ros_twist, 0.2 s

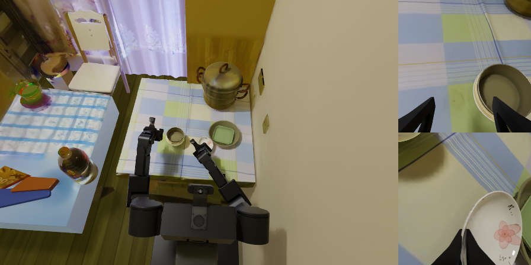R 526 9 51, 73 13 -67, 54 -72 44, 3. L 561 274 171, 78 -18 -60, -17 -98 8, 59. Camera -175 12 1317, 54 1 -84, 6 -100 3

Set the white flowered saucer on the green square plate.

right_twist: {linear: {x: -0.005, y: 0.014, z: 0.048}, angular: {x: 0.02, y: -0.38, z: -0.02}}
right_gripper: {position: 0.000}
left_twist: {linear: {x: 0.000, y: 0.000, z: 0.000}, angular: {x: 0.00, y: 0.00, z: 0.00}}
left_gripper: {position: 0.060}
